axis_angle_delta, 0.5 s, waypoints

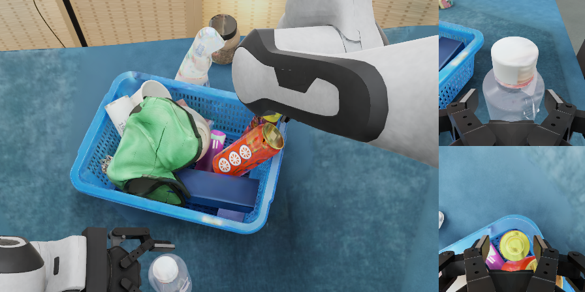R 622 -76 139, 7 12 -99, -69 -71 -13, 53. L 321 100 112, 10 -82 -56, -99 -12 0, 78. Camera 206 21 784, 46 0 -89, 1 -100 0

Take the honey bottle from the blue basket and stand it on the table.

right position: -0.5 0.0 -0.5; rotation: -0.86 -0.33 -0.39 0.1; gripper: 5.3
left position: -0.1 0.0 0.2; rotation: -0.28 0.12 0.95 0.1; gripper: 7.8
